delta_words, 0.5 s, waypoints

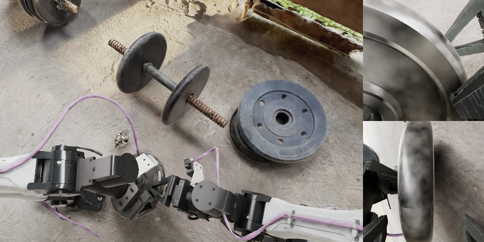R -43 660 74, -82 51 24, 49 86 -15, 69. L -92 671 67, 51 85 -13, 58 -46 -68, 79. Camera 758, 1 93 37, 100 -1 0

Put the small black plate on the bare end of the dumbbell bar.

R left 18 down 1 away 5 tipleft 2 close 1 L right 22 up 18 near 8 tipnear 3 cw 2 tipright 7 close 40
